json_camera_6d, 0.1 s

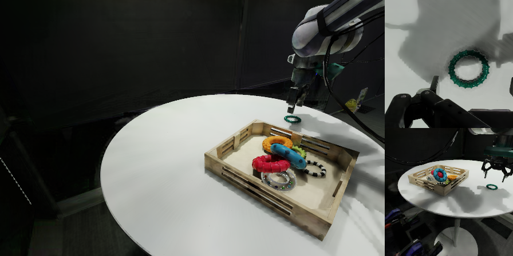R 411 -73 742, 4 87 49, -72 36 -58, 88. Camera 369, -4 -87 -49
{"arm": {"position": [0.411, -0.073, 0.742], "rotation": [0.688, 0.335, -0.644, -0.725, 0.364, -0.585], "gripper": 0.088}}

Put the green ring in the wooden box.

{"arm": {"position": [0.412, -0.052, 0.754], "rotation": [0.689, 0.335, -0.643, -0.723, 0.366, -0.585], "gripper": 0.088}}
